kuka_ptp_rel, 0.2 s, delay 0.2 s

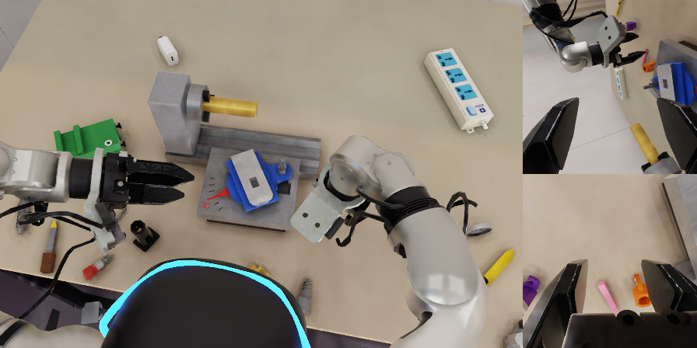R joints -90 -36 87 40 -1 -33 76, 335 -77 68, 1 -1 -100, 44 90 0, 47. L joints -62 98 -58 0 23 -63 17, 247 129 214, 33 -89 -32, 3 35 -94, 69. Camera 46 -38 710, 44 13 -89, 28 -96 0

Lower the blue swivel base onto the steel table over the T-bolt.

R: PTP_REL {A1 1.32, A2 -1.90, A3 -1.79, A4 -6.41, A5 2.96, A6 16.51, A7 -2.77}
R: GRIP(46.2)
L: GRIP(69.6)
